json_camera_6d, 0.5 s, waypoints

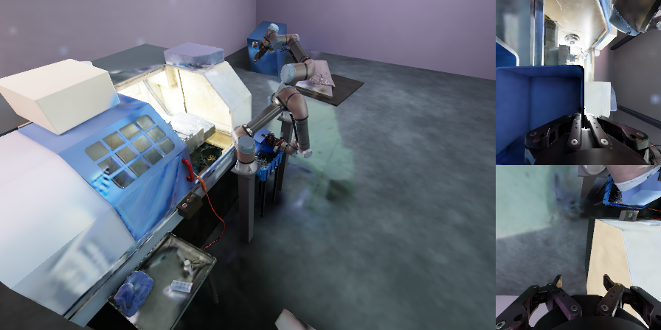R 74 -896 1991, -42 50 76, -47 60 -65, 88. L 125 -242 1893, -85 -49 22, 18 -65 -74, 4. Camera 1117, 0 -73 -68
{"right": {"position": [0.074, -0.896, 1.991], "rotation": [0.776, 0.631, 0.013, -0.475, 0.597, -0.647], "gripper": 0.088}, "left": {"position": [0.125, -0.242, 1.893], "rotation": [-0.501, 0.589, -0.634, 0.179, -0.646, -0.742], "gripper": 0.004}}

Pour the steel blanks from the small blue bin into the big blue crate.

{"right": {"position": [0.074, -0.896, 1.991], "rotation": [0.776, 0.631, 0.013, -0.475, 0.597, -0.647], "gripper": 0.088}, "left": {"position": [0.165, -0.232, 1.817], "rotation": [-0.526, 0.572, -0.629, 0.028, -0.728, -0.686], "gripper": 0.000}}
